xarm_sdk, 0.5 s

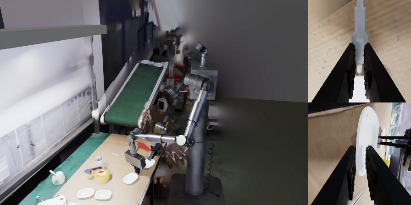R 318 276 40, 32 81 -48, 20 44 87, 10. L 386 418 25, -10 -17 -98, -86 52 0, 7. Camera 88 1769 1053, 13 -93 -34, -99 -13 0
right.set_servo_cartesian([317.9, 276.0, 40.0, 119.0, -1.1, 157.6])
right.set_gripper_position(114)
left.set_servo_cartesian([385.7, 417.8, 25.3, -179.9, -11.5, -121.0])
left.set_gripper_position(81)

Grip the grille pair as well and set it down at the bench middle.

right.set_servo_cartesian([318.1, 276.5, 37.6, 119.0, -1.1, 157.6])
right.set_gripper_position(61)
left.set_servo_cartesian([385.8, 418.6, 24.2, -179.9, -11.4, -121.0])
left.set_gripper_position(31)
